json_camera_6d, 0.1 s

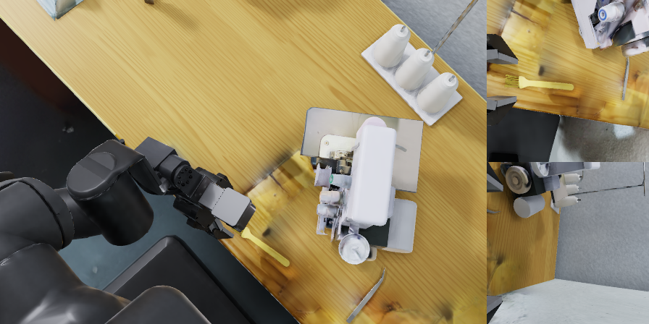R 228 313 836, 60 -67 43, 78 61 -15, 107. L -19 99 996, 46 45 77, -53 83 -17, 39. Camera 1053, 0 -22 -98
{"right": {"position": [0.228, 0.313, 0.836], "rotation": [0.162, -0.431, -0.888, 0.781, 0.606, -0.151], "gripper": 0.107}, "left": {"position": [-0.019, 0.099, 0.996], "rotation": [0.715, 0.328, -0.617, -0.528, 0.832, -0.171], "gripper": 0.039}}

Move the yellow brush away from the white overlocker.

{"right": {"position": [0.228, 0.313, 0.836], "rotation": [0.162, -0.431, -0.888, 0.781, 0.606, -0.151], "gripper": 0.107}, "left": {"position": [-0.007, 0.108, 0.994], "rotation": [0.710, 0.347, -0.613, -0.550, 0.817, -0.175], "gripper": 0.039}}
